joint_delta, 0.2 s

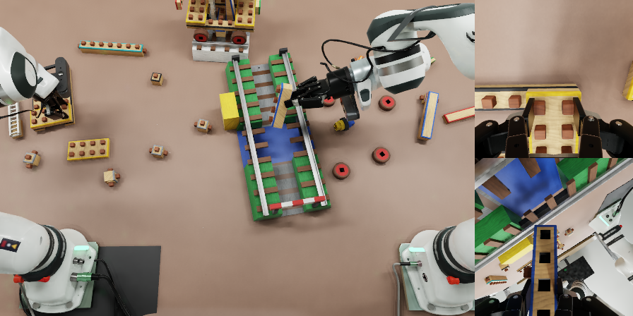R joints 8 14 16 -135 90 118 67, 401 -115 181, -15 92 -35, -85 6 52, 32. L joints -13 11 20 -146 -13 154 94, 444 588 44, -2 -4 -100, -97 -23 3, 45. Camera -93 19 1035, 35 1 -94, 0 -100 -1

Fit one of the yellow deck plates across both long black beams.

R500500500500500500500468 L492514502485513517484460
